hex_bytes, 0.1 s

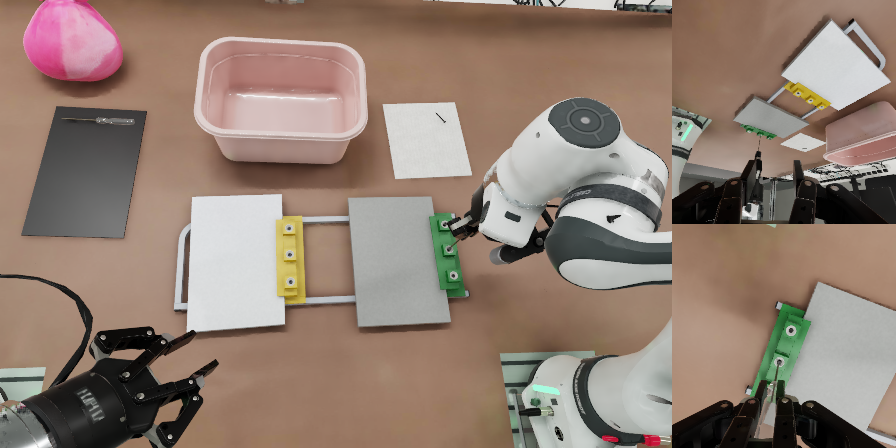R 311 724 287, 1 100 2, -92 2 -39, 10. L -108 542 51, 56 67 49, -65 0 76, 38. Camera 859, 9 92 37, 99 -10 0

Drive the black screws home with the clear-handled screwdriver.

7FF80080D80580C920FFF8008008008008008008BC
